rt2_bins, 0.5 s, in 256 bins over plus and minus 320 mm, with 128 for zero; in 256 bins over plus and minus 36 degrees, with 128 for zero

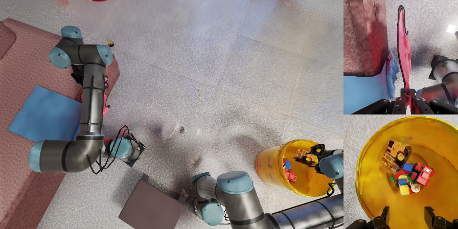R 500 -565 455, -1 0 -100, -82 -57 1, 59. L 154 615 510, -43 -9 -90, 20 -98 0, 9. Camera 76 3 1386, 24 16 -96, 56 -83 0

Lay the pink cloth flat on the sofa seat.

0 128 128 128 128 128 128 81 118 175 124 134 105 128 255
